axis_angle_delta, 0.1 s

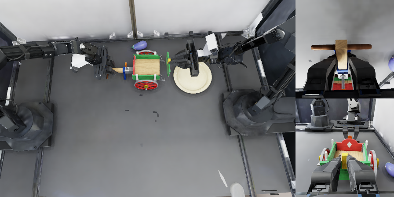R 207 -144 148, -2 100 0, 100 2 2, 9. L 225 99 54, -3 -46 -89, 100 -7 0, 15. Camera -162 -30 810, 31 -1 -95, -6 -100 -1

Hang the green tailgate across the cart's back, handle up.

right position: 0.0 0.9 -0.5; rotation: 0.00 1.00 0.05 0.6; gripper: 0.0
left position: 0.0 0.0 0.0; rotation: -0.59 -0.78 0.19 0.1; gripper: 0.0
